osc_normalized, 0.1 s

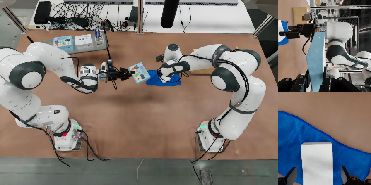R 454 -215 56, 2 -4 -100, 45 -89 4, 88. L 331 52 265, 9 -100 0, 0 0 100, 27. Camera -204 25 1159, 40 -2 -91, 1 -100 2

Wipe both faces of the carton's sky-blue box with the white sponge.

[-0.001, -0.002, -0.017, 0.000, 0.000, 0.000, -1.00, 0.000, 0.000, 0.000, 0.000, 0.000, 0.000, 1.00]
